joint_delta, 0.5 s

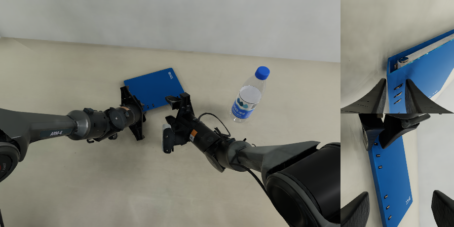R joints 30 121 -51 -13 -46 -68, 417 -6 78, 71 61 -36, 44 3 90, 63. L joints -31 120 -60 -54 -12 -79, 438 91 25, 64 -18 -74, 75 36 56, 19. Camera 87 -39 622, 50 5 -86, 10 -100 0

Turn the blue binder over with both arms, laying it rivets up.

R500500500500500500499 L575435509523632544485
